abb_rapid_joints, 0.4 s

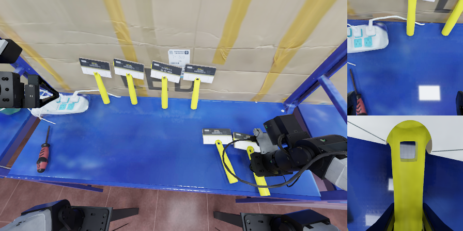R joints 12 67 34 -51 -1 7, 174 -270 32, 9 4 -99, 9 -100 -3, 25. L joints 13 68 83 -72 7 11, 273 352 280, 56 0 -83, 0 -100 0, 96. Camera 55 1 550, 52 3 -85, 3 -100 -1
T_ROB_R: MoveAbsJ [11.6,66.7,33.8,-51.4,-1.3,6.5], vmax, fine, tool0;
T_ROB_R: g_MoveTo 24.8;
T_ROB_L: MoveAbsJ [13.3,68.4,83.4,-71.7,7.5,11.3], vmax, fine, tool0;
T_ROB_L: g_MoveTo 95.7;

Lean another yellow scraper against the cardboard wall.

T_ROB_R: MoveAbsJ [25.9,49.9,41.1,-61.7,11.0,20.7], vmax, fine, tool0;
T_ROB_R: g_MoveTo 21.5;
